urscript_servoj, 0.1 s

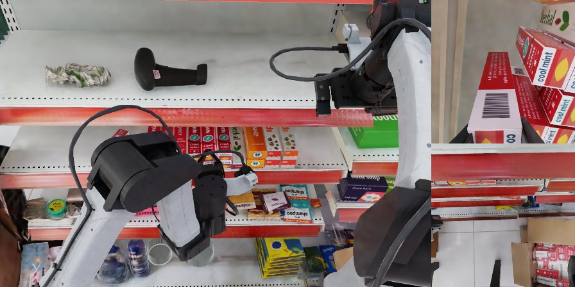R joints -12 77 98 -84 -5 -10, 274 -273 307, 47 -1 -88, -1 -100 1, 98. L joints -52 129 44 85 -51 79, 378 -38 82, 100 -1 -1, -1 -19 -98, 29. Camera -223 -16 702, 72 -4 -69, -4 -100 2
servoj([-0.2072, 1.3388, 1.7073, -1.4614, -0.0905, -0.1806]) # right
rq_move(2) # right
servoj([-0.9062, 2.2580, 0.7596, 1.4915, -0.8935, 1.3783]) # left
rq_move(179) # left

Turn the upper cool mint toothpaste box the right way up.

rq_move(1) # right
servoj([-0.9181, 2.2147, 0.7283, 1.5205, -0.9030, 0.8113]) # left
rq_move(191) # left
